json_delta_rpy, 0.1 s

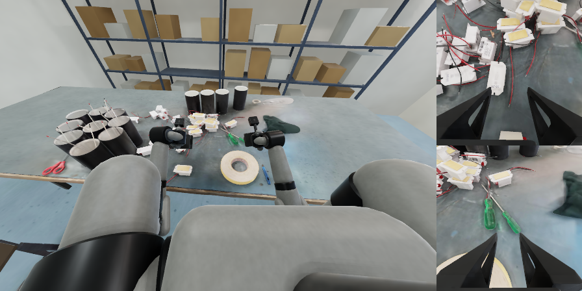R 567 -108 80, 73 15 -67, 20 -98 1, 40. L 527 241 80, 62 -1 -78, -2 -100 0, 67. Base. Camera 64 61 547, 69 0 -72, 0 -100 1

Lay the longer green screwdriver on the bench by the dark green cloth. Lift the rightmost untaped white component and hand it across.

{"right": {"position": {"x": 8.4, "y": 9.2, "z": -0.3}, "rotation": {"roll": -0.6, "pitch": 1.5, "yaw": 2.0}, "grip": 0.46}, "left": {"position": {"x": 0.3, "y": 3.3, "z": -2.3}, "rotation": {"roll": -0.6, "pitch": -1.3, "yaw": -1.0}, "grip": 0.76}}
